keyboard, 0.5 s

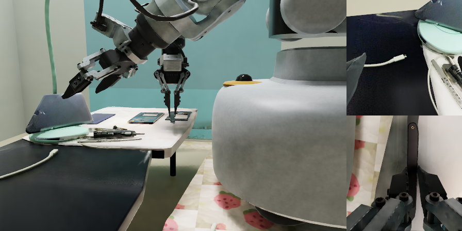R -3 132 716, 0 98 -18, -100 0 -2, 11. L -171 58 525, -76 61 24, 31 2 95, 92. Camera 169, 0 18 98, 100 1 0

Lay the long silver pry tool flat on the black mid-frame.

R> d8 r1 w57 e4 x11
